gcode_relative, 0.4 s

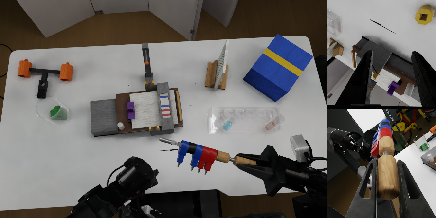R 205 -149 323, 30 93 19, 80 -14 -59, 22. L 200 70 138, 29 -39 -87, -24 86 -46, 51. Camera 159 29 895, 30 -2 -95, -6 -100 0

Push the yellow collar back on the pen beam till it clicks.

T1 G91 G1 X0.0 Y0.0 Z0.0 A0.0 B0.0 C0.0 S0.0
T2 G91 G1 X-15.1 Y1.1 Z-61.4 A22.1 B1.5 C7.5 S51.5
